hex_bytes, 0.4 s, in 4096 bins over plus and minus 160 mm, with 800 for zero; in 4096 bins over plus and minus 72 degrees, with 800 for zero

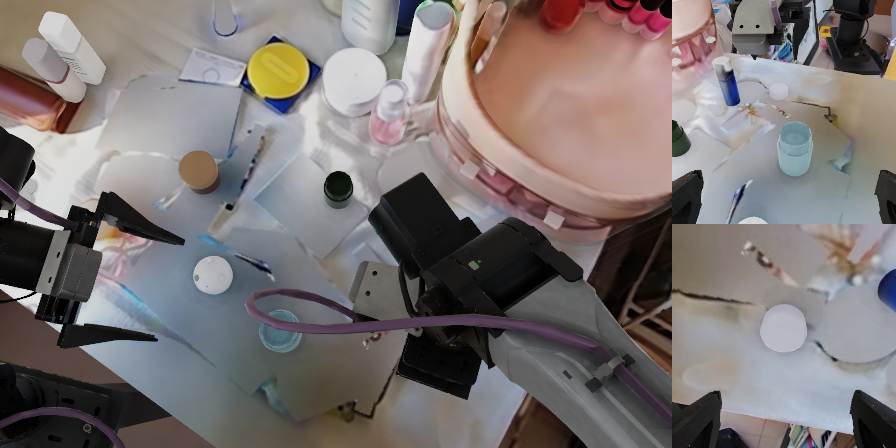R 109 613 46, 4 100 -6, 34 4 94, 68. L -169 549 84, 93 31 -19, -21 2 -98, 87. Camera 704, 0 97 26, 100 0 0

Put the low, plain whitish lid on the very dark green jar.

7F97F39337F18117B739C8058007FE8078027FC040
